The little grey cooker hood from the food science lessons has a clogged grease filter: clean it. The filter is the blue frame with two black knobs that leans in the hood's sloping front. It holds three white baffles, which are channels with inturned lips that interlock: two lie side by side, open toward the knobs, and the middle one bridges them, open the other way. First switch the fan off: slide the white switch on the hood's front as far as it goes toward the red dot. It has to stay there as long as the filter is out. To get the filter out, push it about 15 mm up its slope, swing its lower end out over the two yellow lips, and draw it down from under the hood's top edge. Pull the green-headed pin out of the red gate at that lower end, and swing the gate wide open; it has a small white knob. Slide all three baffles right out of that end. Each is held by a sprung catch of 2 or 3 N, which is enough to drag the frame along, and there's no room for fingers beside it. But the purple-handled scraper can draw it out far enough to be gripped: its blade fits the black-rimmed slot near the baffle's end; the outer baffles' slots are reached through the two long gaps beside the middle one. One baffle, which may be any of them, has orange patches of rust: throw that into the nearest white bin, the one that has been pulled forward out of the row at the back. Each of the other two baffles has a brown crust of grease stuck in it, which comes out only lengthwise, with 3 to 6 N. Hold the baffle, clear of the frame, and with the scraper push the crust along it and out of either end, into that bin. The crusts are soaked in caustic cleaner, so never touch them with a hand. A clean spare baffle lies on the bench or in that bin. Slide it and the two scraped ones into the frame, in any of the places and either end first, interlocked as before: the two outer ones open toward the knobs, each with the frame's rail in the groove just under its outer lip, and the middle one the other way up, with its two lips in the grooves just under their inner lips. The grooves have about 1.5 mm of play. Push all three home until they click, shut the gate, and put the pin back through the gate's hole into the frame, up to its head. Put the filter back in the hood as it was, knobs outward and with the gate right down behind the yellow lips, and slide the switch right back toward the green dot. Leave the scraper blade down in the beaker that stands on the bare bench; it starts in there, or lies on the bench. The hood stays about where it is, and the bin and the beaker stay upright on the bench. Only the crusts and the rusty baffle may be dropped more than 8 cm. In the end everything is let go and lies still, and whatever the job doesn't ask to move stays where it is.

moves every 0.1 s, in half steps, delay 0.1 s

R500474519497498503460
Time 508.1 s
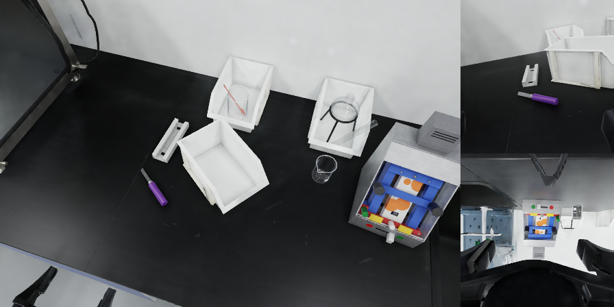C557 R572667230536527589407502537099 L430658278533506594592519466099

R500448538494494506460
R508420563494494506460
R515390583501494504474
R522398592504496501487
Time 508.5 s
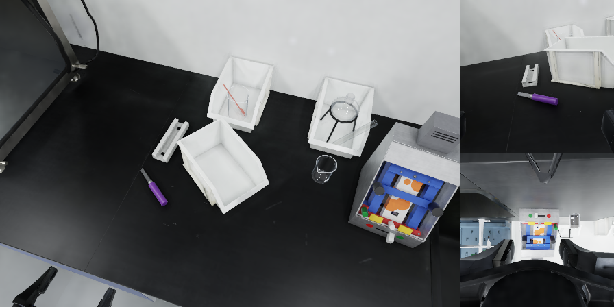C557 R572665235533538586407499536048 L430658278533506594592519466099

R525414595506496500500
R524428585509498501500
R527438586509500501500
R530444591509500501500
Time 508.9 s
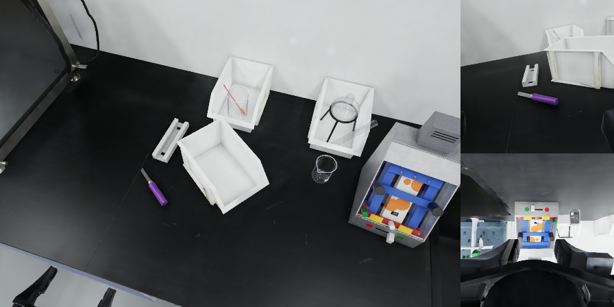C557 R576658249530544585406498535040 L430658278533506594592519466099

R530446589508500499500
R532452590510502499500
R535460592510502499500
R533462586510502499500
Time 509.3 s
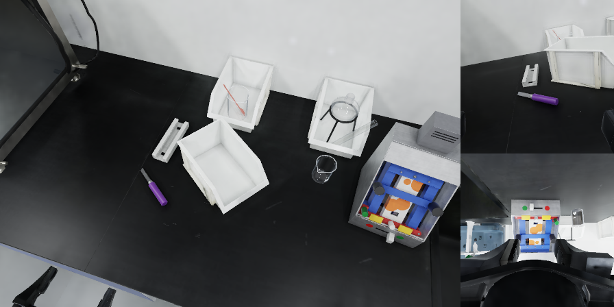C557 R580659260529547583406496535040 L430658278533506594592519466099

R535468587511502494500
R535474587511502494500
R534472584510504492500
R535478579510504492500
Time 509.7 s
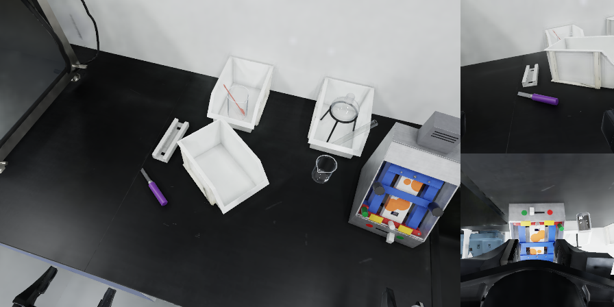C557 R585665273529553580407495537040 L430658278533506594592519466099

R535486579508504493500
R535492579508502493500
R534498577508502493500
R533500573510502492500
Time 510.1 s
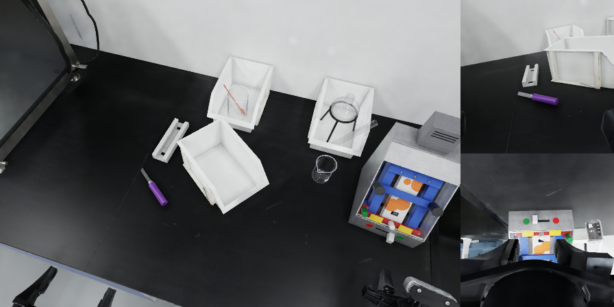C557 R589672281531557576409495540040 L430658278533506594592519466099

R532498571510502492500
R526478559512502492500
R523472551514502491500
R520468546514500491500
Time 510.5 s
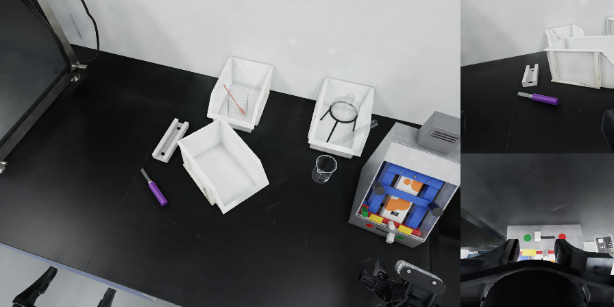C557 R593683288532561573409497542040 L430658278533506594592519466099

R520468546514500491500
R516462543514500491500
R516454541516500491500
R513448540516498491500
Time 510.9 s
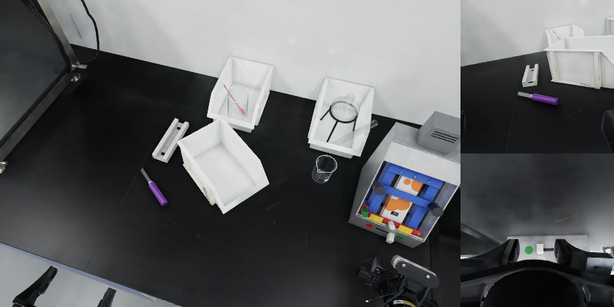C557 R595689291533563571410497544040 L430658278533506594592519466099

R513446538516498491500
R513444538518498490500
R513442538518498490500
R513442538518498490500
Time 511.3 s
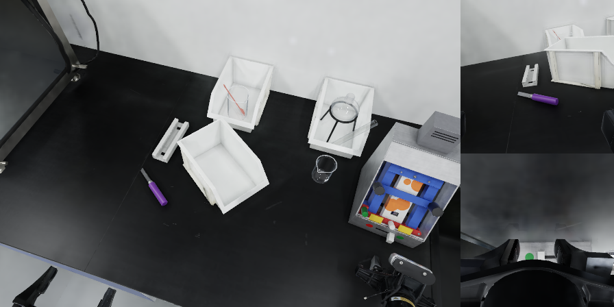C557 R596692292533564570410498544040 L430658278533506594592519466099

R512438536518498490500
R509432535518498490500
R509428533518498490500
R508426531518498490500
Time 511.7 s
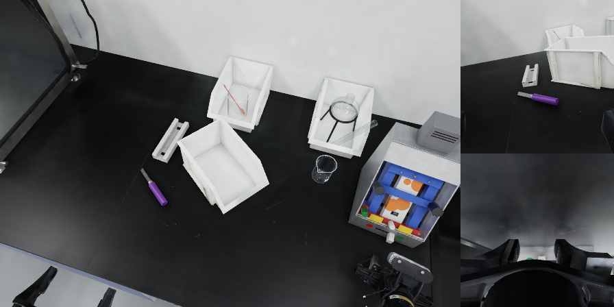C557 R596694293533564569411498545040 L430658278533506594592519466099

R508426531518496490500
R508426531518496490500
R506436525516498492500
R503454514511498494500
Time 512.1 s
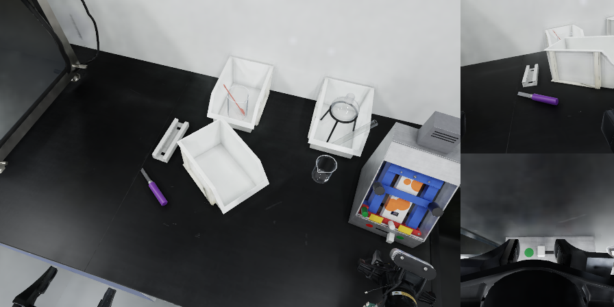C557 R597688296535559573410498544040 L430658278533506594592519466099

R500476506505498496500
R499488504
R499496503
hold
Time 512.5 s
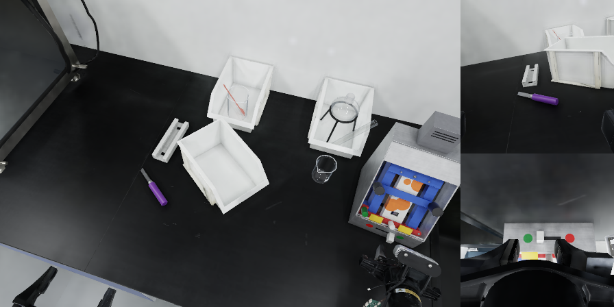C557 R597685297535557574410499543040 L430658278533506594592519466099

hold
hold
R508514525
R515528552
R513528544
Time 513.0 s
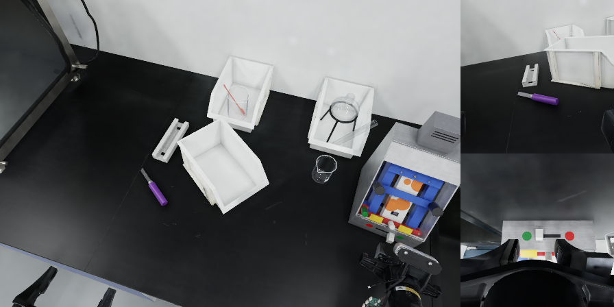C557 R599685301535556575410499543040 L430658278533506594592519466099

R513536540498498501500
R517538539
R499530536
R478520528
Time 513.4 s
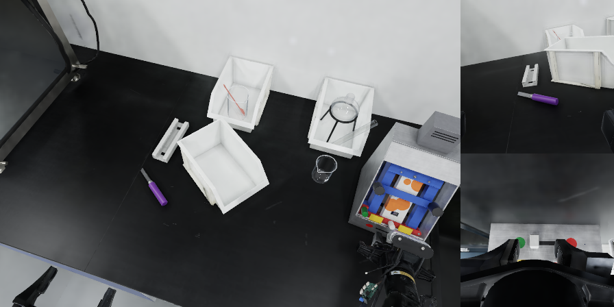C557 R600690307534557575409500541040 L430658278533506594592519466099

R480508515
R477504512
R477504512
R471504514
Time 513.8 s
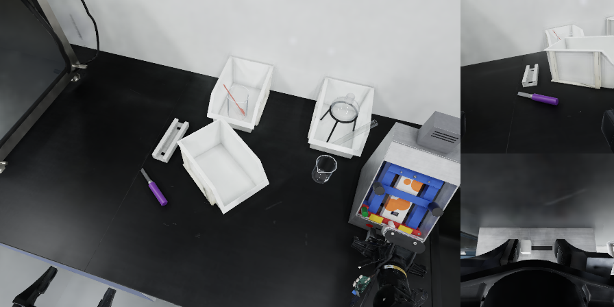C557 R597691309534557575409499542040 L430658278533506594592519466099

R477504512
R480504509
R482504508
R480504509
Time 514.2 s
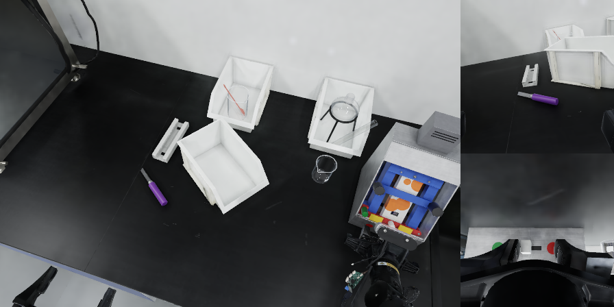C557 R594691311535557575410499543040 L430658278533506594592519466099

R480504509
R478504509
R482504508
R485504507
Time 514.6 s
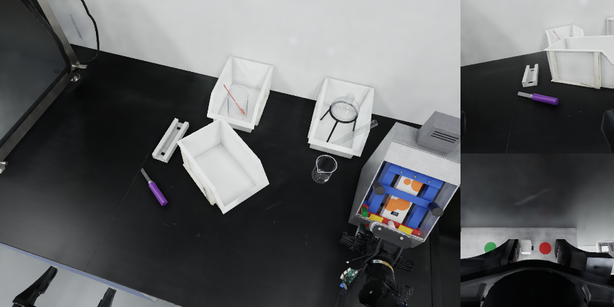C557 R591691312535557575410499543040 L430658278533506594592519466099

R491504503
R492504503
R492504503
R492504503
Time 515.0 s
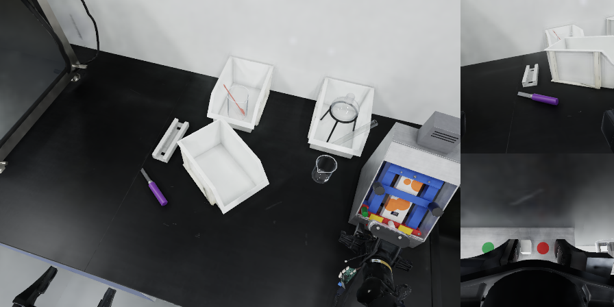C557 R591691312535556575410499543040 L430658278533506594592519466099

R492504503
R492504503
R492504503
R492504503
R492502503
R492502501
R494502500
R494502500
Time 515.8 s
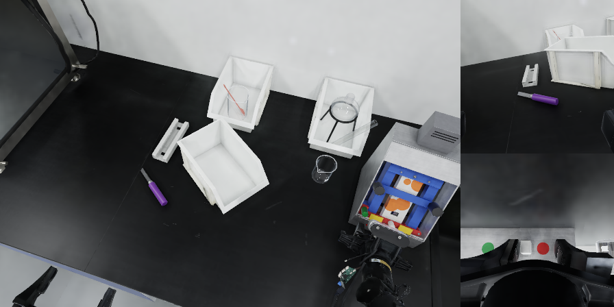C557 R591691313535556575410499543040 L430658278533506594592519466099

R494502502
R494502502
R494502500
R494502500
R494502502
R494502502
R496502499
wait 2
R497488473
R496476451
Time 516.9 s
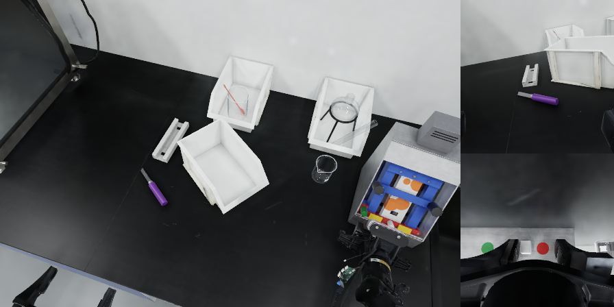C557 R590691313535556575410499543040 L430658278533506594592519466099

R487460430503498491500
R483448423508496480500
R491444434515496470500
R505444446523496461500
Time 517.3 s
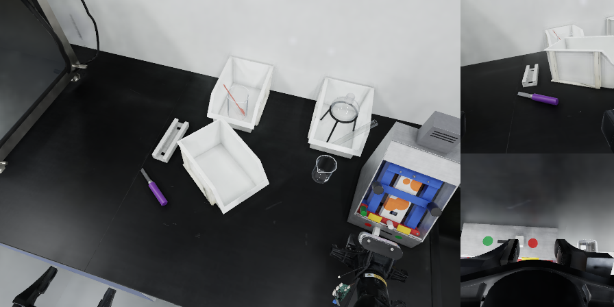C557 R582687304532555577407504535040 L430658278533506594592519466099

R507442458528494459500
R506442462531492460500
R505436477532488464500
R504432488535488467500
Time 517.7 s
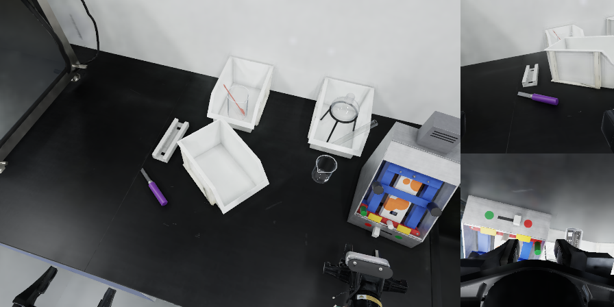C557 R577680298532540586406520526040 L430658278533506594592519466099

R509430508537484473500
R511428520539482477500
R523432539537480479500
R539436554537480484500
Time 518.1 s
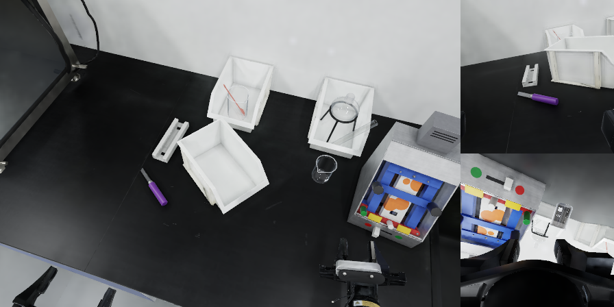C557 R571670302520520596406533512040 L430658278533506594592519466099

R557442563537478484500
R564446561533478485500
R561458539526488489500
R564464527523490492500
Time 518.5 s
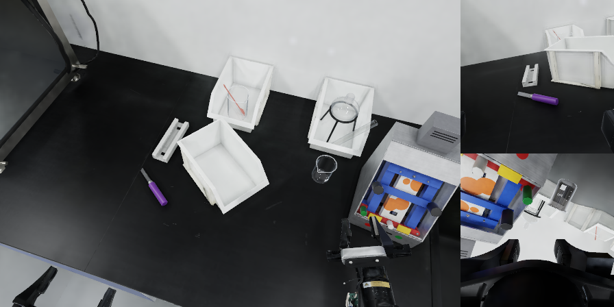C557 R573665314503508600409542499040 L430658278533506594592519466099

R568468522523490492500
R574468520523492494500
R566470510520496497500
R564472502517498501500
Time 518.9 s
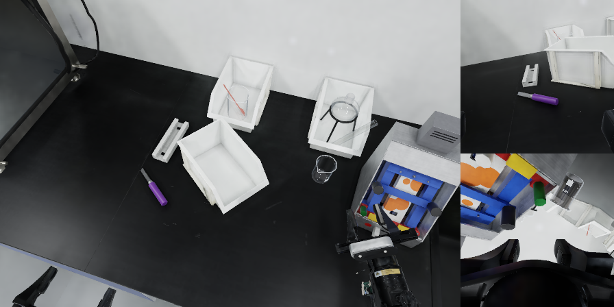C557 R577665318493504600413548492040 L430658278533506594592519466099

R565474498515500501500
R566476495515500501500
R563476494515500501500
R563474494515502501500
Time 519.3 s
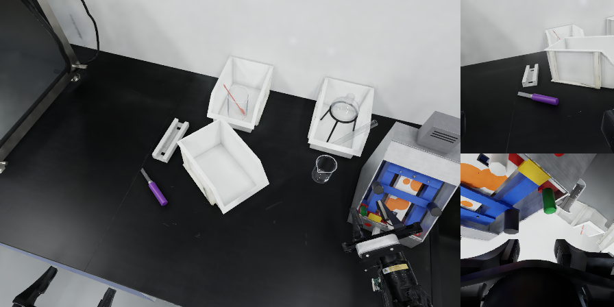C557 R579666320485503599417553486040 L430658278533506594592519466099

R563474494515502501500
R563472494514504504500
R558472491513506508500
R554470491514510510500
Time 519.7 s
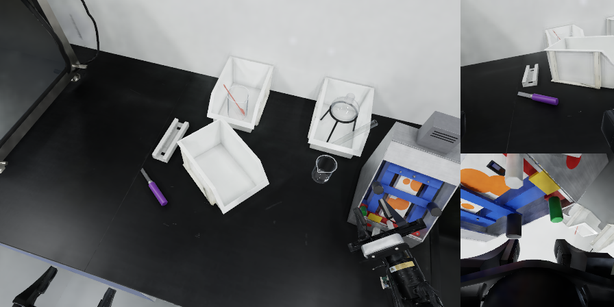C557 R581667321480503598420557482040 L430658278533506594592519466099

R551468489515512512500
R551466489515514512500
R551466489515514512500
R551466489514514510500
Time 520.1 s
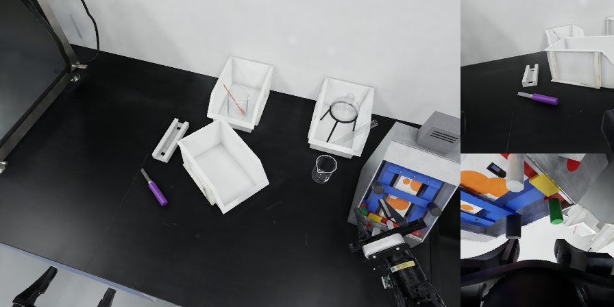C557 R582667321479502598420557481040 L430658278533506594592519466099

R545472489511512509500
R529480492507508508500
R511486496504504505500
R501488497
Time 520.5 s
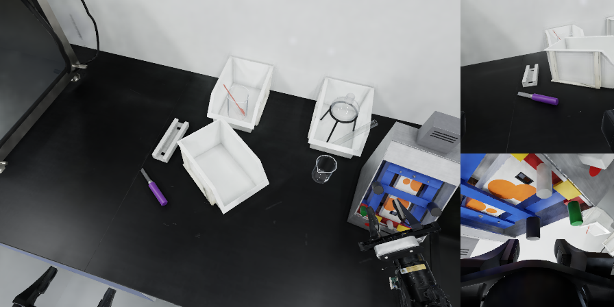C557 R588664320485498599417554488040 L430658278533506594592519466099

R497490497
R495492497
R495494497
R495496497
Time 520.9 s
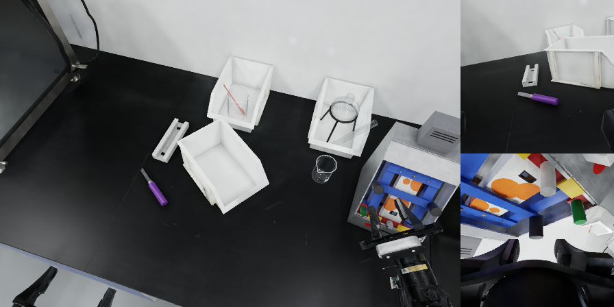C557 R588663320485497599416553489040 L430658278533506594592519466099

R495496497
R496498499
R496498499
R496496499
R497496499
R497496499
R498496501
R498496501
R497496499
R497496499
R489494518
R481492532503500501500
R480490540
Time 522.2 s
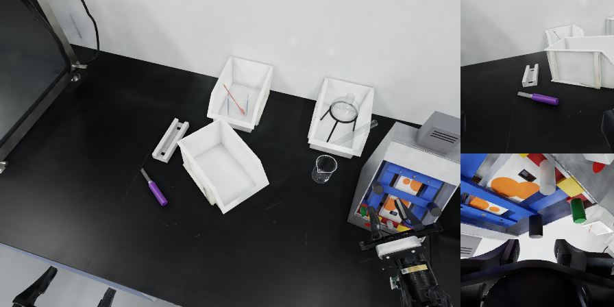C557 R588663320485497599416554489040 L430658278533506594592519466099

R484500541
R496512537496504501500
R503520535492506503500
R508522531490508501500
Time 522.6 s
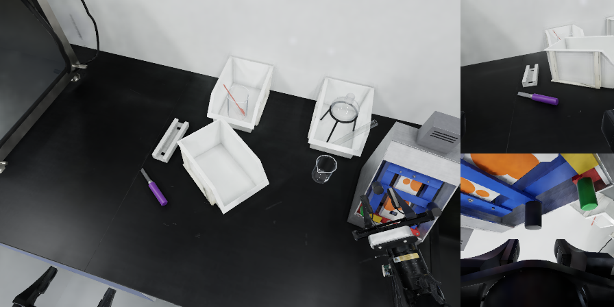C557 R583659325483491598416554490040 L430658278533506594592519466099

R508524531488508502500
R510526530487508500500
R510530530485508501500
R513534527483508499500
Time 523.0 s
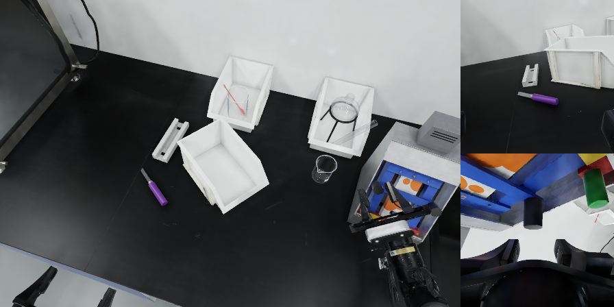C557 R582657328482488598416553491040 L430658278533506594592519466099

R516536522483508499500
R517536520481510500500
R516538518481510500500
R516538516481510500500
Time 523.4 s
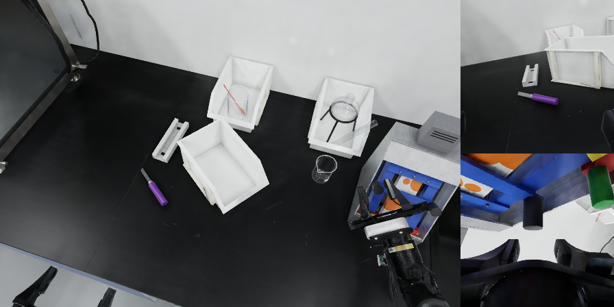C557 R582657329482487598416553491040 L430658278533506594592519466099

R518536515481510500500
R518538515481510500500
R517534513483508499500
R513528508487506498500
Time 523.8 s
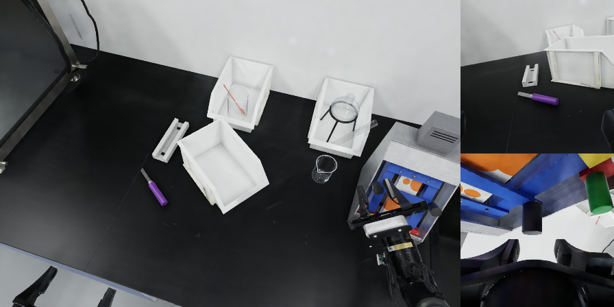C557 R583659330484490598415553491040 L430658278533506594592519466099

R510520505489504499500
R507512502493504498500
R503506501
hold
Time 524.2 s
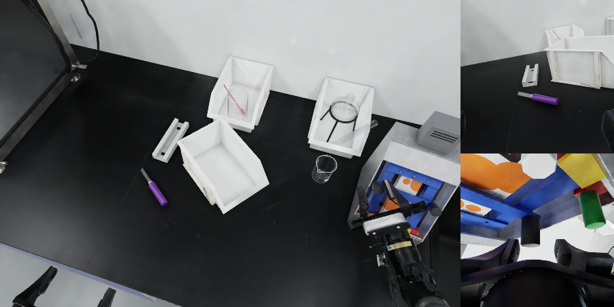C557 R584662331486495599415552491040 L430658278533506594592519466099

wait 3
R506498498
R511500496
R515502495
R515500495
R513500496
R508500497
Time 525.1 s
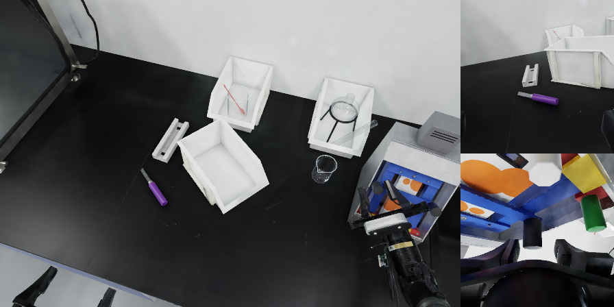C557 R585662331487496599416553491040 L430658278533506594592519466099

R506500498
R504500499
R504500499
hold
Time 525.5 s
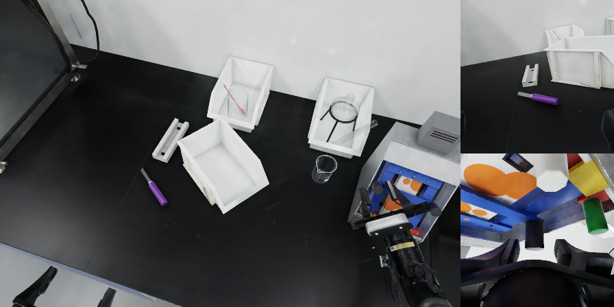C557 R586662331487496599416553491040 L430658278533506594592519466099

hold
hold
hold
hold
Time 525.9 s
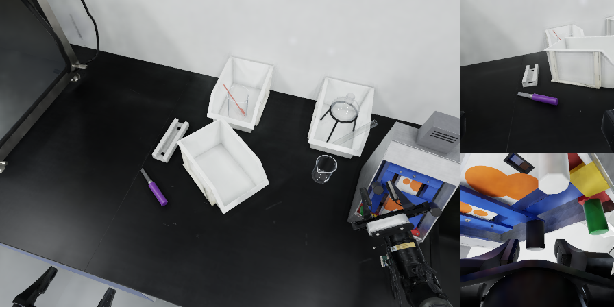C557 R586662331486496599416553490040 L430658278533506594592519466099

hold
hold
R500500500500500500460
R500500500500500500460
R500500500500500500474
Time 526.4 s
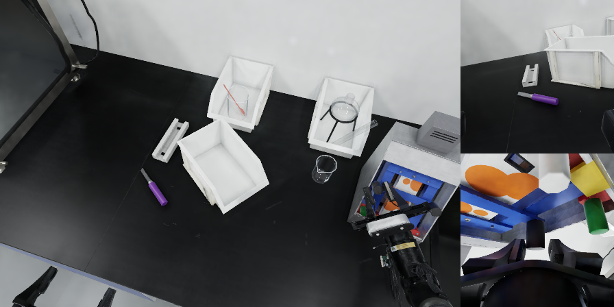C557 R586662331486496599416553491024 L430658278533506594592519466099

R496502499500498500479
R497502499500498500479
R497502499500500500479
R497498499
R496494499502498499490
R499486504
R502478512
R504470518
R507462521
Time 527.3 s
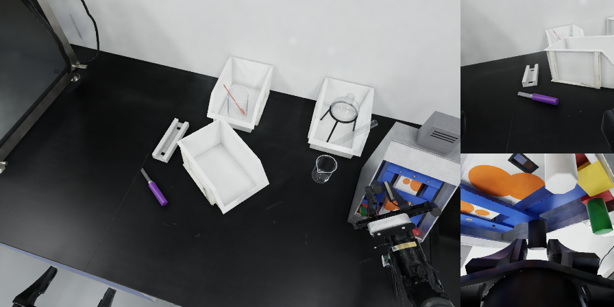C557 R586662331485496599416553490022 L430658278533506594592519466099

R508464518
R508468512
R507472508
R507474508
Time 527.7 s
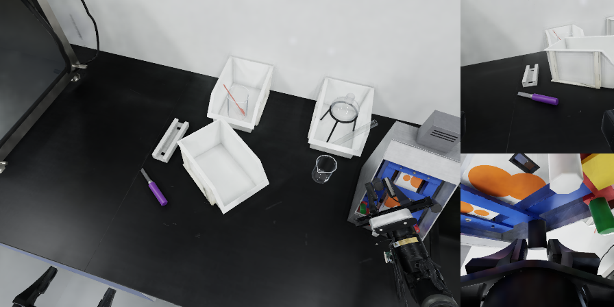C557 R586660332484496599416552488022 L430658278533506594592519466099

R507474508
R507474508
R506476506
R505480503
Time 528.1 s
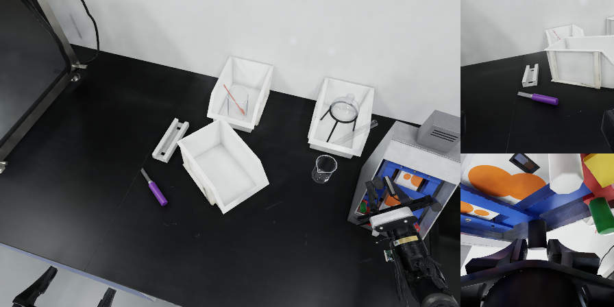C557 R587660333484496599415552488022 L430658278533506594592519466099

R505480503
R504482501
R504484501
R504486499
